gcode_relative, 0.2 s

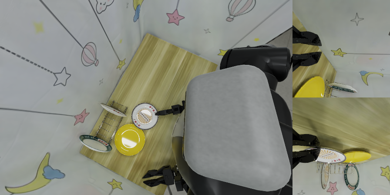R 166 -27 42, 72 51 -48, 43 21 87, 5. L 82 344 91, 75 63 -19, 64 -77 1, 17. Camera 216 43 862, 7 -17 -98, -91 -42 0

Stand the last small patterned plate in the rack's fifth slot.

T1 G91 G1 X-9.2 Y36.0 Z15.9 A10.8 B-0.6 C1.7 S0.0
T2 G91 G1 X0.0 Y0.0 Z0.0 A0.0 B0.0 C0.0 S18.3
